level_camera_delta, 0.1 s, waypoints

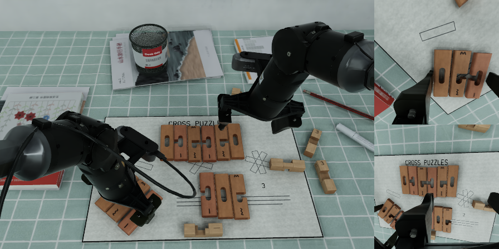R 118 470 376, -17 97 19, 99 16 4, 99. L -108 540 254, 10 99 8, 79 -3 -62, 98. Camera 560, 0 78 62, 100 0 0

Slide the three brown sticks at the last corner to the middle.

R592476447522490490501 L501496501503501501483
